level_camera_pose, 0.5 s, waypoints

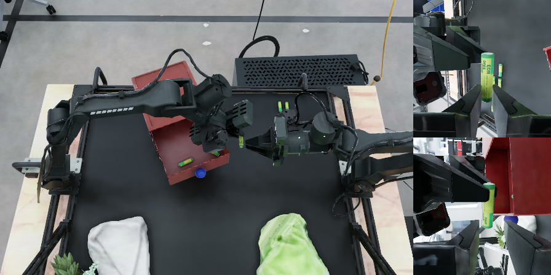R 108 785 343, -99 13 2, 13 99 0, 22. L 80 780 373, 70 71 -7, -71 70 1, 9. Camera 1037, -1 91 42, 100 1 0
R527696336401513502513599500022 L520695343570571493429570501009

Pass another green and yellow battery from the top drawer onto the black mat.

R523697336401513501513599501020 L520695343570571493429570501000
